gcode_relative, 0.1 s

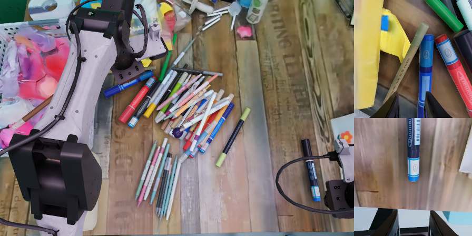R 141 -315 91, -1 1 -100, -9 -100 -1, 29. L 514 73 65, 20 -6 -98, -93 -33 -17, 26. Camera 157 8 723, 31 -5 -95, -15 -99 0

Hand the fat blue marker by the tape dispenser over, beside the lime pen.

T1 G91 G1 X0.0 Y0.0 Z0.0 A0.0 B0.0 C0.0 S29.2
T2 G91 G1 X-1.0 Y0.2 Z-3.9 A0.1 B0.4 C0.2 S26.7
